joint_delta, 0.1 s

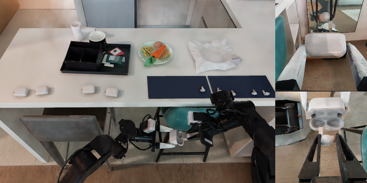R joints 7 118 -98 65 37 -77, 333 -193 64, 3 60 -80, 100 -7 -2, 23. L joints -40 152 -77 -82 -53 -11, 338 -131 32, -7 -100 6, -100 7 1, 59. Camera 1 2 749, 62 1 -79, 4 -100 1

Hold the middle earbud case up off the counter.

R515491506492499518477 L500500500500500500460
